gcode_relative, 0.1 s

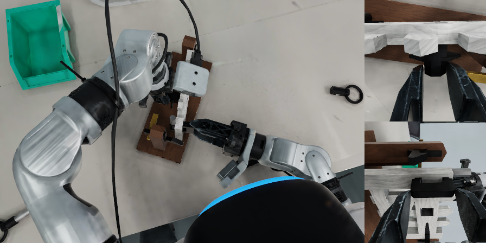R 231 -21 105, 57 82 1, 0 -1 100, 45. L 311 14 103, -6 -15 -99, -89 46 -1, 20. Camera 91 48 675, 27 -8 -96, -30 -95 0

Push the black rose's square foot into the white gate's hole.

T1 G91 G1 X0.0 Y0.0 Z0.0 A0.0 B0.0 C0.0 S0.0
T2 G91 G1 X0.7 Y-0.9 Z-1.2 A-0.4 B0.5 C-0.2 S0.0
